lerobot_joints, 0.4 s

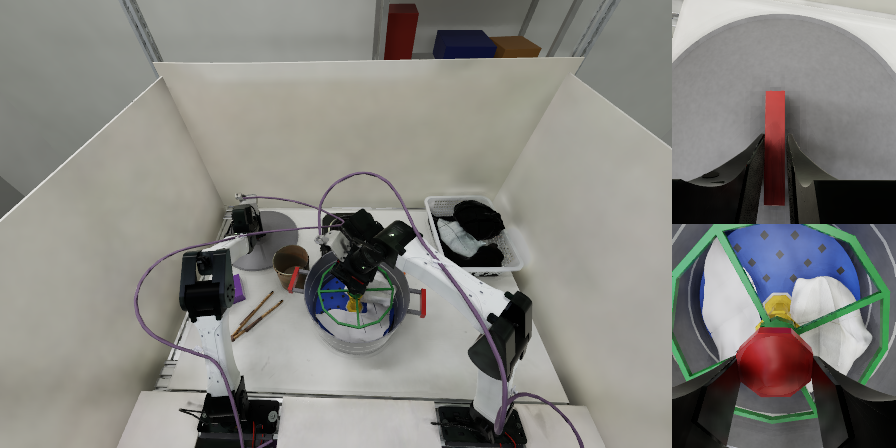R joints 44 110 109 -64 -10 -21, 296 8 205, 17 43 -89, 92 -39 -1, 56. L joints 6 128 87 10 -3 -2, 593 382 72, 84 15 -52, 18 -98 0, 15. Camera -75 35 873, 65 4 -76, 3 -100 -2
{"right_j1.pos": 44.3, "right_j2.pos": 110.0, "right_j3.pos": 109.5, "right_j4.pos": -64.0, "right_j5.pos": -10.4, "right_j6.pos": -20.5, "right_grip.pos": 65, "left_j1.pos": 5.9, "left_j2.pos": 127.9, "left_j3.pos": 87.3, "left_j4.pos": 9.5, "left_j5.pos": -3.5, "left_j6.pos": -1.6, "left_grip.pos": 17}

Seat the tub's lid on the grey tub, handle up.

{"right_j1.pos": 44.3, "right_j2.pos": 109.3, "right_j3.pos": 106.4, "right_j4.pos": -61.2, "right_j5.pos": -10.6, "right_j6.pos": -20.6, "right_grip.pos": 46, "left_j1.pos": 5.9, "left_j2.pos": 127.9, "left_j3.pos": 87.3, "left_j4.pos": 9.5, "left_j5.pos": -3.5, "left_j6.pos": -1.6, "left_grip.pos": 0}
